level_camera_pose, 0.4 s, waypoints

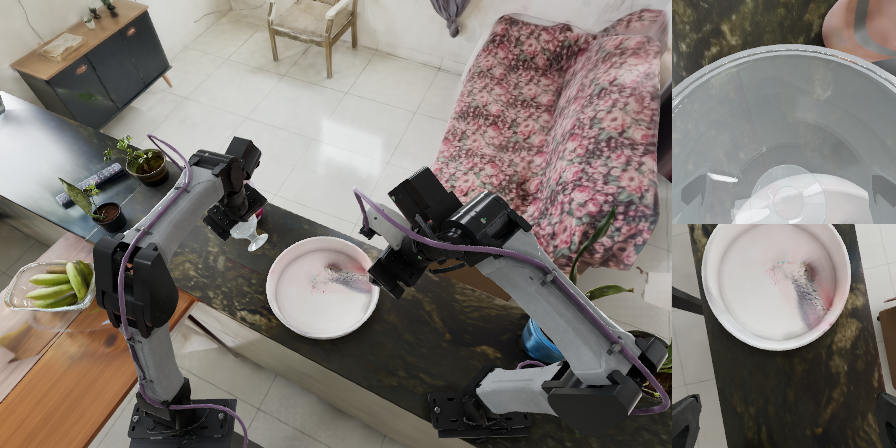R 85 615 343, -36 89 27, 60 0 80, 89. L -242 746 529, -13 96 23, 65 -9 75, 80. Camera 914, -1 82 57, 100 2 0
R521654336464589527560500580089 L440687382487596523565491575080

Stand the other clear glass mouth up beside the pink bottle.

L450682394465575555577490563075
